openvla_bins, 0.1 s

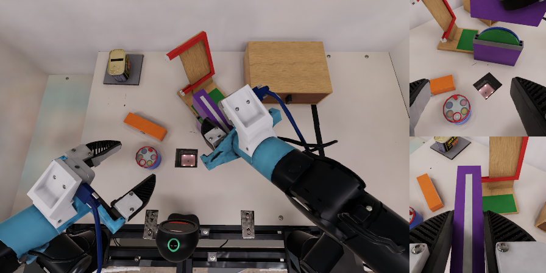R 27 -38 403, -45 -42 79, 82 -55 18, 30. L -150 56 385, 55 -44 71, 75 63 -19, 92. Camera 585, -1 -28 -96

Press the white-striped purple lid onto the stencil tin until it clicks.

128 128 128 128 128 128 50 128 128 128 129 128 128 253
